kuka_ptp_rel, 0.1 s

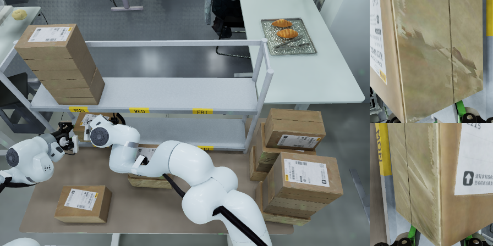R joints 24 50 37 -67 -64 130 -12, 631 195 121, 57 16 -80, 82 -4 57, 45. L joints -98 -24 102 -144 3 196 112, 637 408 120, 74 -23 -63, -64 3 -76, 46. Camera -7 -210 1118, 56 6 -82, 2 -100 -6

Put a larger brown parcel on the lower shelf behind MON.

R: PTP_REL {A1 0.21, A2 0.55, A3 -0.22, A4 0.65, A5 -0.01, A6 0.14, A7 -0.21}
R: GRIP(45.3)
L: PTP_REL {A1 -1.23, A2 -0.39, A3 1.23, A4 0.43, A5 -0.07, A6 0.19, A7 0.29}
